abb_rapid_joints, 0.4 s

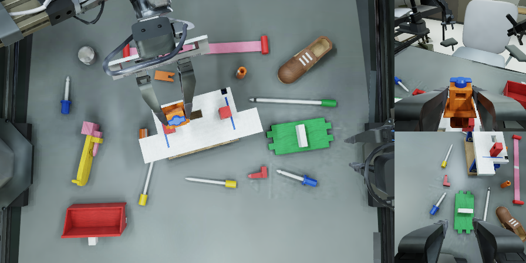R joints -8 -55 56 -179 -58 160, 25 -271 181, 5 51 -86, 97 18 16, 35. L joints 37 28 -9 -64 102 110, 86 35 214, -91 -25 -34, -29 95 7, 28. Camera 24 -4 714, 7 0 -100, 0 -100 -1
T_ROB_R: MoveAbsJ [-8.3,-54.9,55.7,-179.2,-58.0,159.7], vmax, fine, tool0;
T_ROB_R: g_MoveTo 35.2;
T_ROB_L: MoveAbsJ [37.2,27.5,-8.6,-64.4,101.6,110.3], vmax, fine, tool0;
T_ROB_L: g_MoveTo 27.7;

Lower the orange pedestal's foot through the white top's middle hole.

T_ROB_R: g_MoveTo 34.6;
T_ROB_L: MoveAbsJ [39.3,44.8,-15.6,-79.8,109.2,120.3], vmax, fine, tool0;
T_ROB_L: g_MoveTo 0.0;
